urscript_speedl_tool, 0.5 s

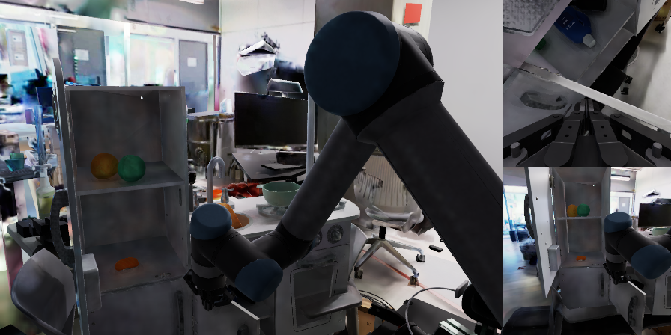R -101 491 783, -9 88 47, 87 29 -39, 1. Camera 642, 0 21 98, 100 0 0

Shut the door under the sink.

speedl(in_tool([0.038, 0.016, 0.013, 0.07, 0.00, -0.37]), a=5)
rq_move(254)
